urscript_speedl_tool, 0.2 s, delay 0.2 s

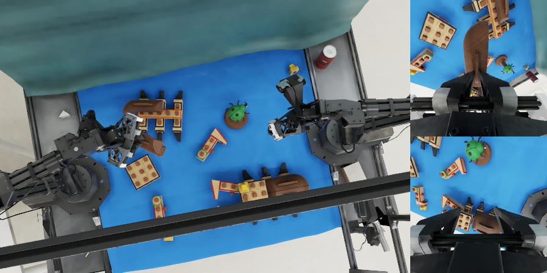R 225 1133 262, -31 95 0, 87 28 40, 66. L -203 1125 226, 33 93 18, 36 -29 89, 7. Camera 1399, 0 98 21, 100 0 0

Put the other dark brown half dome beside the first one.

speedl(in_tool([0.000, 0.000, 0.000, 0.00, 0.00, 0.00]), a=5) # right
rq_move(4) # right
speedl(in_tool([0.077, 0.136, 0.163, 0.48, 0.52, -0.56]), a=5) # left
rq_move(255) # left
